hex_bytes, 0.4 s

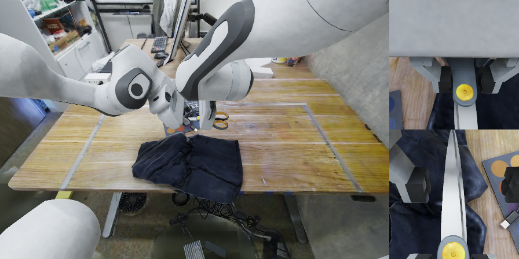R 19 443 476, -21 98 0, 1 0 100, 25. L -35 437 486, 58 81 -1, -1 -1 -100, 50. Camera 616, -1 73 69, 100 2 0

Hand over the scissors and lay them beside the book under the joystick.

800800800800800800FFF8007FF803800800800592
